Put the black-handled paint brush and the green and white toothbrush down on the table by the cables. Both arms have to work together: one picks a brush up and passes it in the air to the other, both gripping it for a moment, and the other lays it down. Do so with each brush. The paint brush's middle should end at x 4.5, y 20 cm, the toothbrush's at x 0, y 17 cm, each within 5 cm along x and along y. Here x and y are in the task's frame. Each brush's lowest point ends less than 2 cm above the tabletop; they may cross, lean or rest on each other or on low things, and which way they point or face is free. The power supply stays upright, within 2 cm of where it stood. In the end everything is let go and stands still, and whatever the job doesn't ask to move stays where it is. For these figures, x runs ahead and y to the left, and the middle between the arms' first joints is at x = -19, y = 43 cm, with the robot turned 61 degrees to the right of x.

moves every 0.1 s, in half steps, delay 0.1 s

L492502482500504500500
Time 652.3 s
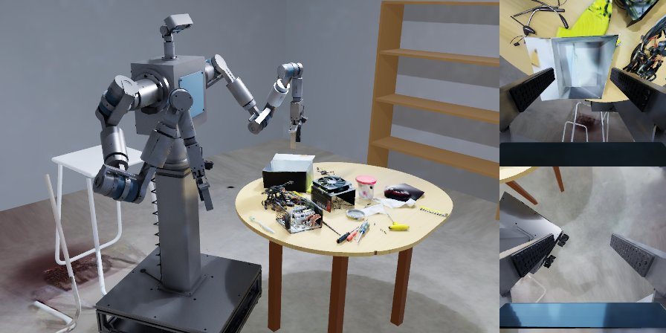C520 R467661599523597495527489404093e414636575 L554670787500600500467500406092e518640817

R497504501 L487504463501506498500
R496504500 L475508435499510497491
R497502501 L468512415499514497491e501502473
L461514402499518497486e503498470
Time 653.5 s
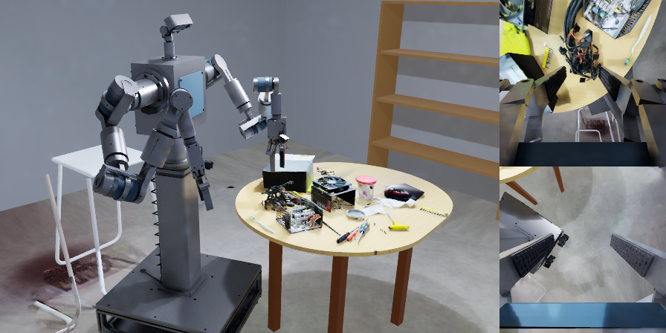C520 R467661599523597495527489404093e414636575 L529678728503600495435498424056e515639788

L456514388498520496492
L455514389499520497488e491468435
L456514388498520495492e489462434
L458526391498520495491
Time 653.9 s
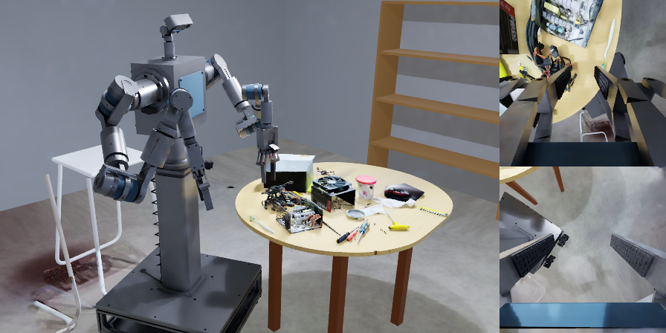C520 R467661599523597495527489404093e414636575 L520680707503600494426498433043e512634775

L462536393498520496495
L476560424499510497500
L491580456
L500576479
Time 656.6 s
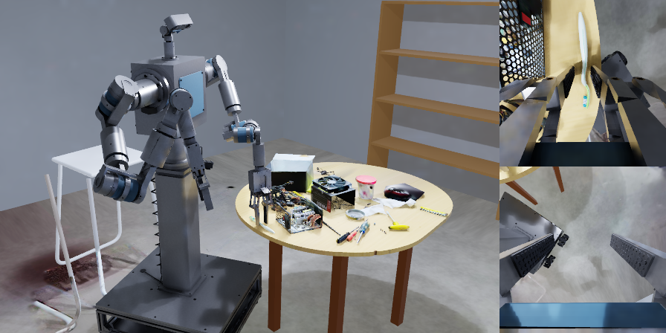C520 R467661599523597495527489404093e414636575 L513717682504600491413499450029e499639765

hold
L500504500
L500506500
L500504500
L500504500e486510501
L500504500e484512500
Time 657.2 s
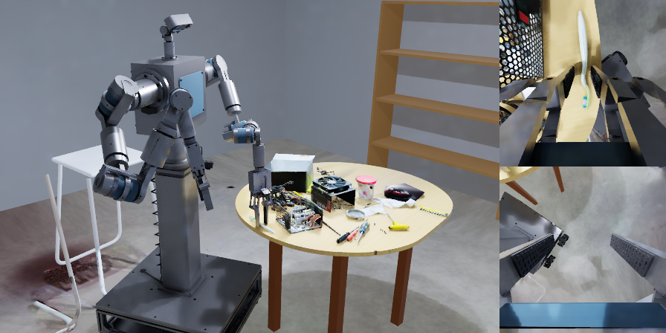C520 R467661599523597495527489404093e414636575 L513718682504600491413499450029e498640765

L500500500
L500500500
hold
hold
L500500500500500500470
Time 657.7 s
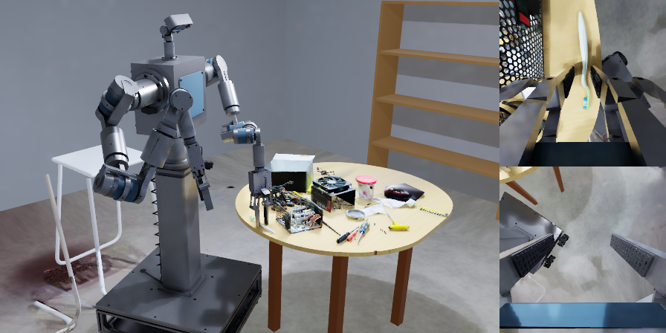C520 R467661599523597495527489404093e414636575 L513718682504600491413499450029e497641765

L500498500500500500470
L498500499500500500483
L500500500500500500489
L500498500500500500489
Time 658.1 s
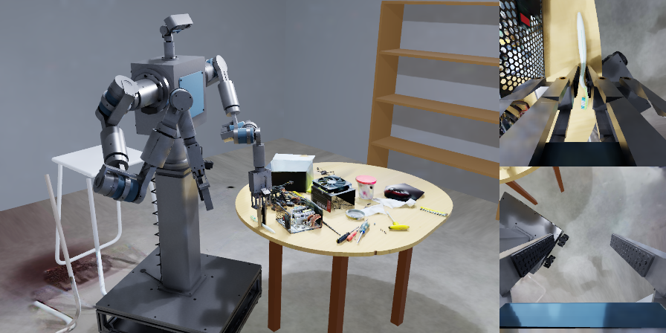C520 R467661599523597495527489404093e414636576 L513717682504600491413499450011e497640765

L500498500500500500489
hold
R507504513503492499500 L500482500
R514506528504482500500 L499464502
R524508548507472499500 L499442502
R532508562508464498500e507490492 L498424503
R534510574510458499500e510490494 L491414520500510500490
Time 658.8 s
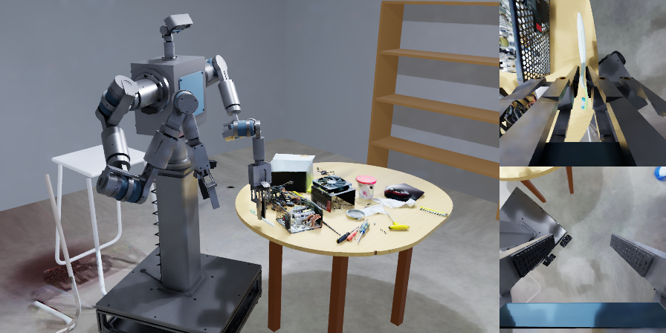C520 R471663607523597503543493410093e416637577 L512708682504600491413499450011e499639765

R536510578510454499500 L482412536500518500490
R541512583513452498500 L471436559500516500490
R541512583513452498500 L462460580500516500490
R538512583513454498487 L462478580500516500490
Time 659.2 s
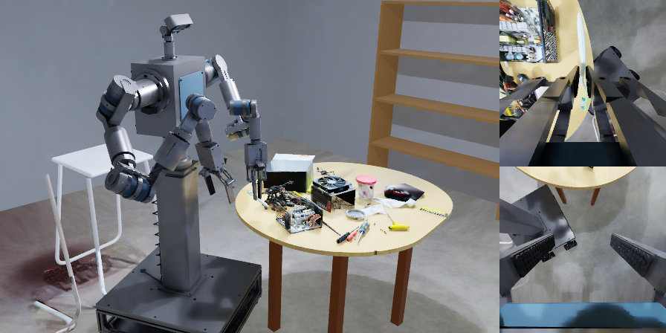C520 R479665624520596519572498431093e421637579 L507691692503599490408499461011e502638768

R538512583513454498487 L467486571500514500490
R539512582512452500481 L475492552500510500490
R539510582512452500490 L482494536500506500490
R538510583513454498484e554506551 L492496518
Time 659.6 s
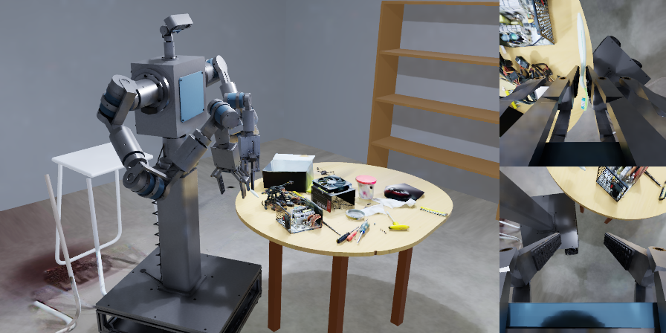C520 R487668642512594533592502462073e430638586 L501688705502599489405499469011e502644776

R538512583513454498490e556506559 L499500506
R540512584512452500484
R538510583512452500490
R538510583513454498487
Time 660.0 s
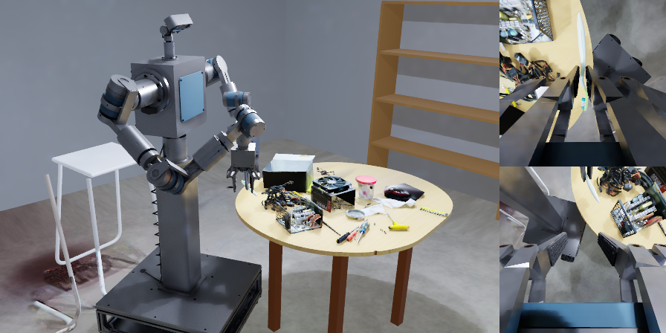C520 R496671660498590544600503499053e443637597 L500688706502599489405499470011e502645777

R539512582511454497493
R537516585510456499500e560478585 Le490504494
R536518587509460500500e559478595 Le488504493
R522536586504478500500
